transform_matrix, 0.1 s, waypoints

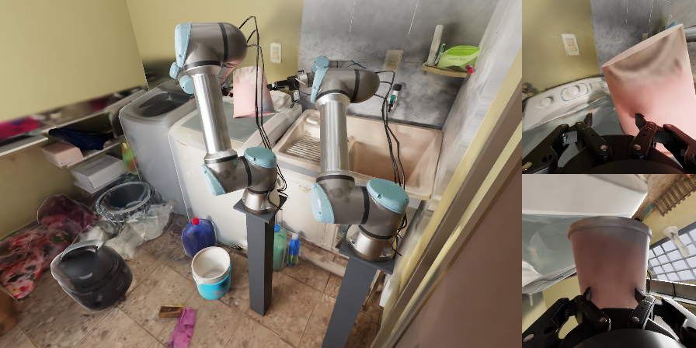R 519 479 1087, -56 82 -16, -80 -46 39, 88. L 443 667 1053, 76 -43 -48, -52 -85 -6, 87. Camera -656 -177 1442, 71 42 -56, 51 -86 0
right matrix: -0.243 -0.795 -0.556 0.519 -0.345 -0.465 0.815 0.479 -0.907 0.390 -0.162 1.087; gripper: 0.088
left matrix: 0.380 -0.521 0.764 0.443 -0.297 -0.851 -0.433 0.667 0.876 -0.063 -0.478 1.053; gripper: 0.087

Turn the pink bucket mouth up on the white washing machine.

right matrix: -0.442 -0.703 -0.557 0.516 -0.456 -0.359 0.815 0.481 -0.773 0.614 -0.162 1.097
left matrix: 0.366 -0.530 0.765 0.444 -0.304 -0.845 -0.440 0.666 0.880 -0.071 -0.470 1.064
